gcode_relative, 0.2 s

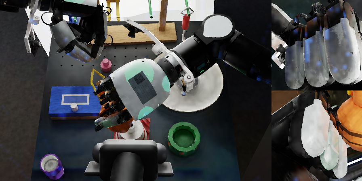R 309 42 215, -13 37 -92, 55 -74 -38, 62, tips 20 111 78, 23 26 87, 22 75 6, 41 72 -3, 58 70 -12. L 410 92 260, -83 -52 -20, 56 -80 -22, 0, tips 29 -84 73, 29 -62 78, 13 -78 8, 31 -76 -3, 47 -74 -13. Camera 3 0 859, 48 1 -87, 0 -100 -1

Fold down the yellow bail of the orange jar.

T1 G91 G1 X-0.4 Y-0.4 Z0.4 A0.0 B0.0 C0.0 S46.0
